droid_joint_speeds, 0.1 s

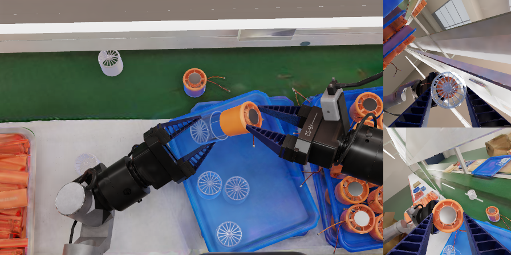R joints -11 -37 -6 -119 -100 61 -113, 387 -92 323, 43 89 -16, 76 -46 -46, 54. L joints -5 7 -4 -88 119 59 54, 389 -2 246, 51 -83 22, 64 54 55, 54. Camera 141 29 1126, 28 -1 -96, -2 -100 0

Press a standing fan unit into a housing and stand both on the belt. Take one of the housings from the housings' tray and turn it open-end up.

[0.00, -0.02, -0.01, 0.01, -0.02, 0.03, -0.01, 0.63, -0.03, 0.11, -0.09, 0.02, 0.14, -0.07, 0.03, 0.63]
